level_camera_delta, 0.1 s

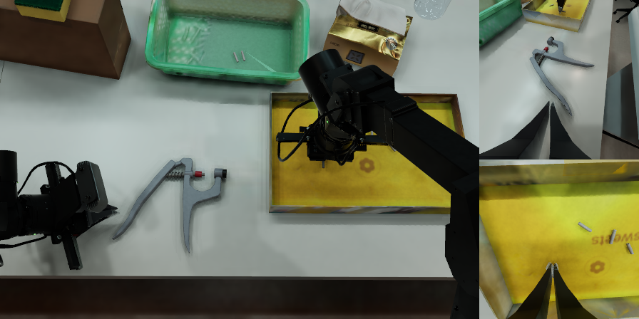R 154 827 359, 1 100 10, 100 0 -4, 3. L -187 816 256, 73 64 25, 32 1 -95, 0. Camera 850, 2 92 39, 100 -2 0

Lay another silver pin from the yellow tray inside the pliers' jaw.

R480454496499494500497 L500500500
